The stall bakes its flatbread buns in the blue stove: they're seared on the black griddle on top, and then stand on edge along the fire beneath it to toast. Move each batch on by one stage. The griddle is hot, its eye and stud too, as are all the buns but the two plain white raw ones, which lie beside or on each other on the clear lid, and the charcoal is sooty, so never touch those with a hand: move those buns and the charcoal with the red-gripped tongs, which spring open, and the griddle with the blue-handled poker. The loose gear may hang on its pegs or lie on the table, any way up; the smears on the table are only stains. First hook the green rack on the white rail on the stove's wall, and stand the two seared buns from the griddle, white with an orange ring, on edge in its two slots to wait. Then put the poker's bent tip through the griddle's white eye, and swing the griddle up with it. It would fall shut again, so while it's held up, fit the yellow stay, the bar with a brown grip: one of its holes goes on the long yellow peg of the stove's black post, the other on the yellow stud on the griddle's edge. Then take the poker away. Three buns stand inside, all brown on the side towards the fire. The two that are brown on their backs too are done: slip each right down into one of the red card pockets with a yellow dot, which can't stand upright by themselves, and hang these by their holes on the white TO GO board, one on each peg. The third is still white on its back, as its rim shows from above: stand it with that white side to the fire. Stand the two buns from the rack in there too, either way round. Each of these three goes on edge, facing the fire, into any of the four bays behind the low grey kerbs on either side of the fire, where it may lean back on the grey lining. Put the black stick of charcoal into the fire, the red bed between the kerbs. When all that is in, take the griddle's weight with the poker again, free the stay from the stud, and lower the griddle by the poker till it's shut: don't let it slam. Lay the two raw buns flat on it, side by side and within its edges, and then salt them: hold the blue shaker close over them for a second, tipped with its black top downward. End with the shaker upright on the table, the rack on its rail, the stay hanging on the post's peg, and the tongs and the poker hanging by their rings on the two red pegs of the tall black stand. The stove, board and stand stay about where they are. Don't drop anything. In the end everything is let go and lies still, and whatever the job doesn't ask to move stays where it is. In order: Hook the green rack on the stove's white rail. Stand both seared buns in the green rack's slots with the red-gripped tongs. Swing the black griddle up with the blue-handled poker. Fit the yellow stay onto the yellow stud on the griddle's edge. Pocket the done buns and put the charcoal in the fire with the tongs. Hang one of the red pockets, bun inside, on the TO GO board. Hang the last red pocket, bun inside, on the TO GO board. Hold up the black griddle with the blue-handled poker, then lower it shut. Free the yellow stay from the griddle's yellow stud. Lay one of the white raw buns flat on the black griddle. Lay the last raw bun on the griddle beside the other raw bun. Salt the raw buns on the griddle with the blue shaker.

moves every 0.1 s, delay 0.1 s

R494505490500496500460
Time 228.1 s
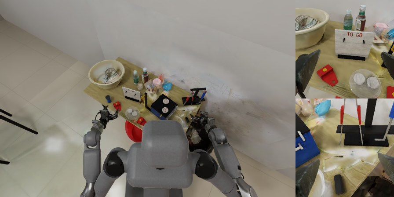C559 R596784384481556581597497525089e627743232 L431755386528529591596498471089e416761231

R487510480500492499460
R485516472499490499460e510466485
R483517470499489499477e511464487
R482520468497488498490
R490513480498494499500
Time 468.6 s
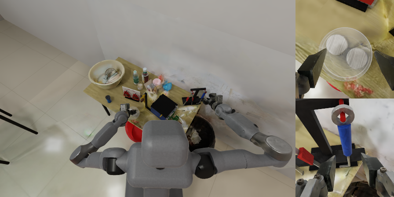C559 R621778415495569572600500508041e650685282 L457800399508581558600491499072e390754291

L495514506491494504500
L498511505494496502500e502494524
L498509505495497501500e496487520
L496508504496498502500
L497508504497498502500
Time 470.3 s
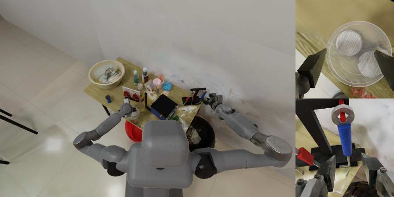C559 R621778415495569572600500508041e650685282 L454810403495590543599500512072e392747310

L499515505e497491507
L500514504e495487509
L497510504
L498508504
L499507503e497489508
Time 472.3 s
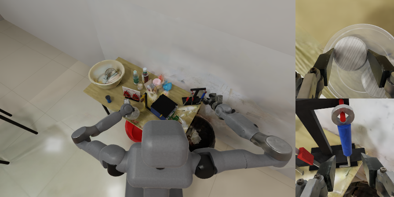C559 R621778415495569572600500508041e650685282 L453819407495590542599500512050e390739316

L500500500500500500495
L500495500500500500505
L500490500
L502480500
L504473500501502500500e493482504
L515463496502507499500e491477504
L523459491503511499500
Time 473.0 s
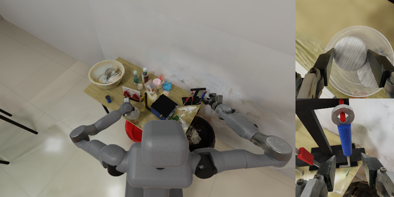C559 R621778415495569572600500508041e650685282 L455811406496591542599499511050e388736318

L537462487502511499500
L544467485502509499500
L545474488502508499500e510490524
L539480490501505499500e510486525
L534483492501504501500
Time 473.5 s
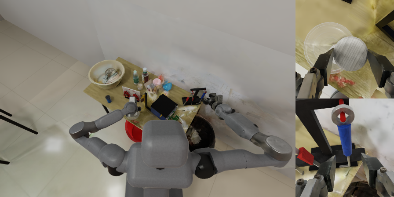C559 R621778415495569572600500508041e650685282 L472796399504590544600497496050e390730324

L522489495501503500500
L524491498500503500500e510488519
L529489500500503500500e515484527
L536485502501505500500
L520492501
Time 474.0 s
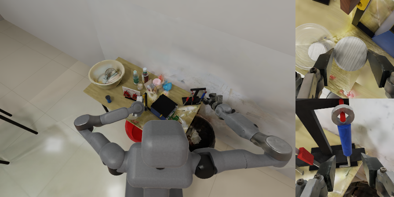C559 R621778415495569572600500508041e650685282 L486790397506590544600497491050e396725335

L521493504500502501500e515486521
L528493508500502501500e521481527
L536489511501504501500
L520494507
L520495509500502500500e517483517
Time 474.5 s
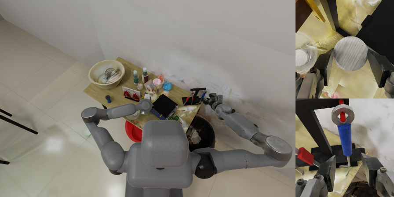C559 R621778415495569572600500508041e650685282 L500786399508590544599498486050e407720346

L527494512500502501500e523478521
L534491516501504501500
L520495510
L516499510e517481512
L521499510499501501500e521477515
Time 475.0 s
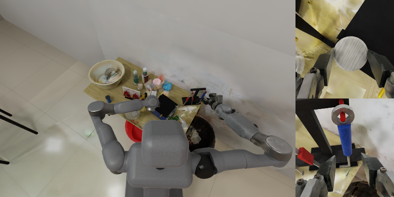C559 R621778415495569572600500508041e650685282 L512784404510590543598498482050e417714354

L521497512500503502500
L516499510
L513500507e514485507
L511502504e512483506
L506503505501501501500
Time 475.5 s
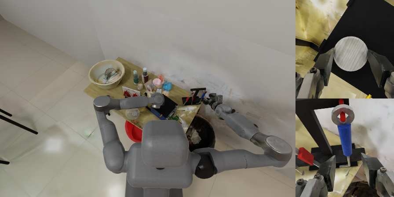C559 R621778415495569572600500508041e650685282 L521783408510590542598499480050e425706359

L505506503
L506505502
L507506501499501500500e508491503
L507506502e508489504
L503503504
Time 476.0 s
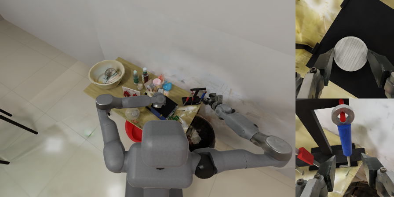C559 R621778415495569572600500508041e650685282 L524786409510590542598499479050e428704360

L502501501
hold
hold
hold
hold
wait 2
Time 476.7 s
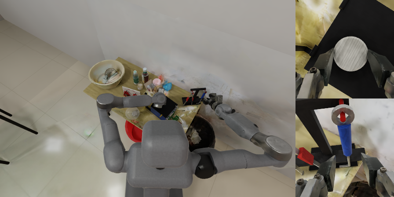C559 R621778415495569572600500508041e650685282 L524786409510590542598499479050e430702361

hold
L500505500500501501500
L500509500
L500511499
L500507500
L500506500
L500507500e501497500
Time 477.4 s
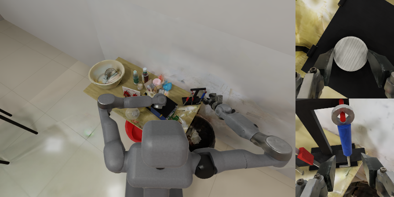C559 R621778415495569572600500508041e650685282 L524789409509590542598500478050e431703361

L500509500e501497501
L499508501
L499505501
L500503500
hold
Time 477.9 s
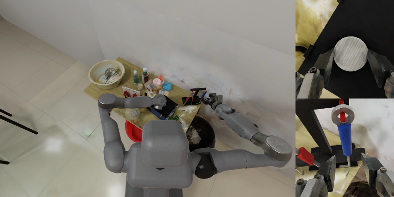C559 R621778415495569572600500508041e650685282 L524792409509590542598500478050e431703361

hold
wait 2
L500500500500500500523
L500500500500500500523
L500500500500500500518
L500500500500500500506
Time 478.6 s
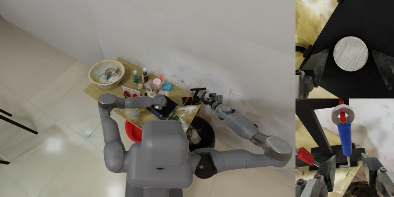C559 R621778415495569572600500508041e650685282 L524792409509590542598500478069e431703361

hold
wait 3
L499496498
L499491497
L499486496
L499483497
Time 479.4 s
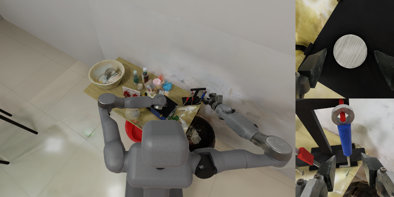C559 R621778415495569572600500508041e650685282 L524791408509591541598500478072e430702361

L493482493502502500500
L488482489503503500500
L478491484503504499500
L472498482503505499500
L472504482502504500500
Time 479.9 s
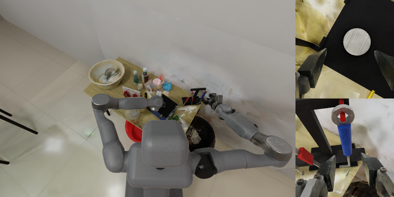C559 R621778415495569572600500508041e650685282 L518784404512589545597500474072e422699357

L474507483502504500500
L472509484503504500500
L467512483502504501500
L468513484501506500500
L467513488502506500500
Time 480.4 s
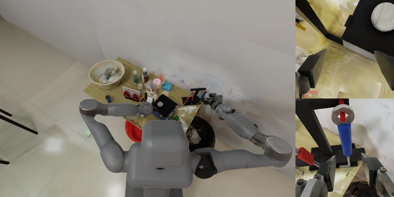C559 R621778415495569572600500508041e650685282 L503788398515586549594502467072e406700348

L465514490502505501500
L467515491500505501500
L466515495499505501500
L466515497500505501500e474503468
L465515497499505501500e477502469
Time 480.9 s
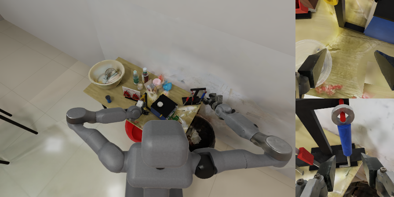C559 R621778415495569572600500508041e650685282 L487794396520585549590504457072e390700333

L465516495497505501500
L464515498497504501500
L467514499496503501500
L472514500496502501500
L477511502497501501500
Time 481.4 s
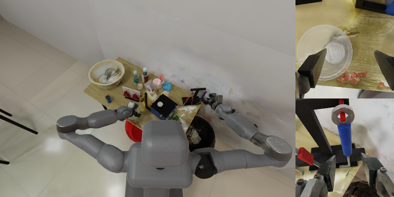C559 R621778415495569572600500508041e650685282 L471802394523587543586502448072e382700321

L481509500497501501500e499488497
L486506501e500485500
L490507503499500501500
L494508502498501501500
L496508502
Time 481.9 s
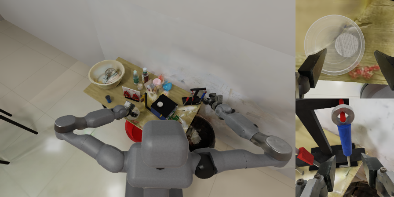C559 R621778415495569572600500508041e650685282 L465806394523589539585501447072e381697320

L496507502498500500500e505491508
L497508501e506488509
L495506504499501501500
L496505502
L497502502
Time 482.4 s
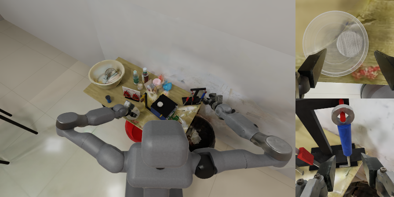C559 R621778415495569572600500508041e650685282 L463809395524590536584500446072e383694323

hold
Le502496502
Le502496502
hold
hold
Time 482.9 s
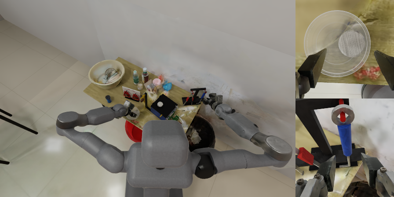C559 R621778415495569572600500508041e650685282 L463810396523590536584500445072e384693324

hold
L502507502
L504513504
L504515504
L501509502
L501507502e507495509
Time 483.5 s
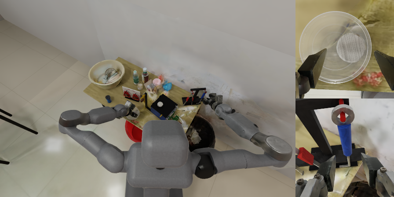C559 R621778415495569572600500508041e650685282 L464814397523590536584500445072e386694327

L501507503e508494511
L500508503
L500507503
L501508502
L501508502
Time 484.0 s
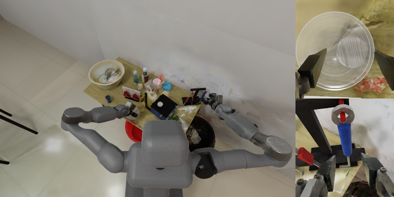C559 R621778415495569572600500508041e650685282 L465817398523590536584500445072e388693331

L501505501
L501502500
Le503496503
Le503496503
hold
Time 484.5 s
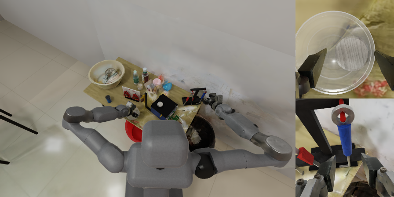C559 R621778415495569572600500508041e650685282 L466819399523590536584500446072e390694332

hold
hold
hold
L500500500500499500472
L500500500500499500472
L500500500500500500479
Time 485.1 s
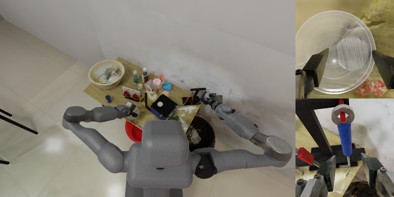C559 R621778415495569572600500508041e650685282 L465819399523590536584500446058e390693333

L500500500500500500494
L500500500500500500495
L500500500500500500495
L500500500500500500495
L500495500500500500505
L500490500
L503481500501501500500
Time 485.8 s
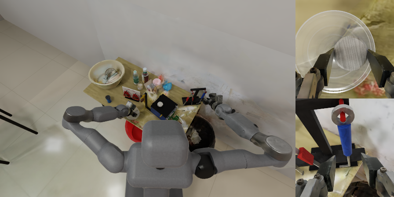C559 R621778415495569572600500508041e650685282 L465818399523591536584500446050e390693332

L505474500501503500500
L518468498502506499500
L529464497504509499500
L535470494504510500500
L535477494503510500500e513483512
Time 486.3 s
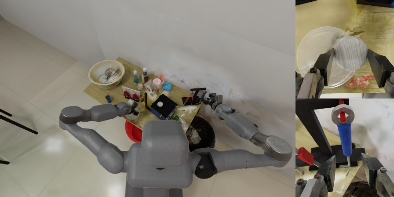C559 R621778415495569572600500508041e650685282 L473805397526589536579502439050e389687330

L534481493502510500500e515482513
L537477492502511500500
L543474489502513500500
L542474491502513500500
L537478493501511501500e523477515
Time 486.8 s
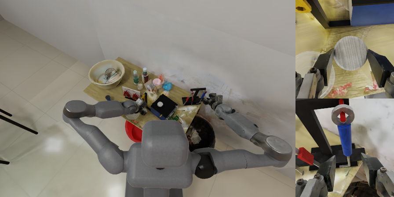C559 R621778415495569572600500508041e650685282 L492793393533588533565504424050e397679337

L532481495501509501500e526474514
L532484500501509501500
L532488503500509501500
L535488505500509501500
L535489508500508500500e536481516
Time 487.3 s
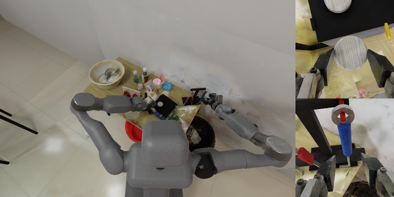C559 R621778415495569572600500508041e650685282 L510786391537589527551505414050e410670344

L535492510499507500500e539481516
L531495514500507502500
L530497514499507501500
L527499512499506500500
L521500511499504500500e529492508
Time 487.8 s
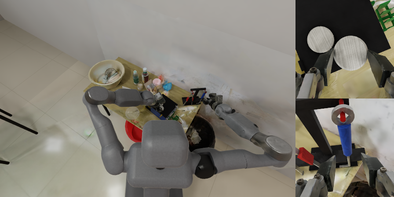C559 R621778415495569572600500508041e650685282 L527783394540590519538503408050e426665351

L517500508499503500500e527490505
L511500508500503501500
L507503507
L506505504500502500500
L506506502499502500500
